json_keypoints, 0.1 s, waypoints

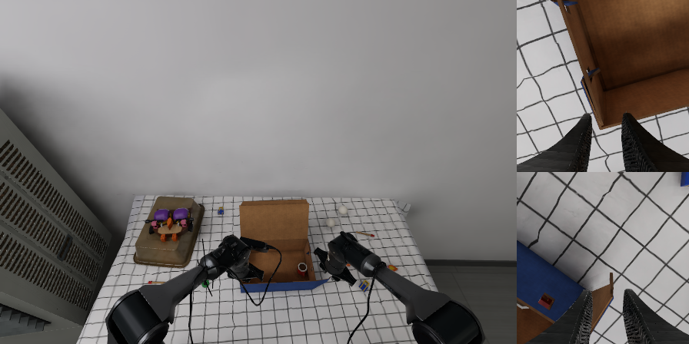R 245 -193 116, 5 -7 -100, -73 -69 1, 22. L 228 103 124, 6 -3 -100, -23 -97 1, 21. Camera -67 48 936, 69 1 -73, 1 -100 0
{"right": {"points": [238.6, -184.8, 235.4, 260.2, -179.1, 115.6, 229.6, -207.9, 116.1]}, "left": {"points": [221.0, 106.1, 243.3, 223.4, 82.6, 123.8, 233.0, 122.8, 123.2]}}

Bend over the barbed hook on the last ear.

{"right": {"points": [238.4, -184.2, 235.5, 259.3, -177.8, 115.7, 229.3, -207.1, 116.2]}, "left": {"points": [220.1, 98.2, 240.7, 218.9, 73.5, 121.4, 234.6, 112.6, 120.6]}}
